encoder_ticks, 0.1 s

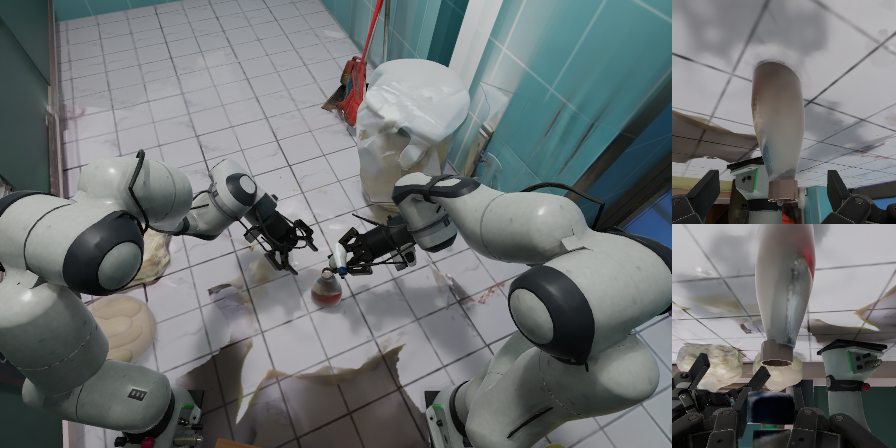R joints 52 -3 -32 -147 75 118 39, 343 -49 213, -22 84 -50, -96 -27 -2, 38. L joints -9 14 -15 -128 -53 117 -43, 369 29 166, -43 -64 -64, 82 -57 2, 88. Camera -122 -31 1108, 55 -2 -83, 0 -100 2
2641,2017,1683,373,2903,3386,2487,38,1942,2211,1878,592,1440,3374,1561,88

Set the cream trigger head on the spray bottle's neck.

2658,2033,1698,382,2928,3402,2496,0,1966,2270,1884,643,1430,3311,1583,88
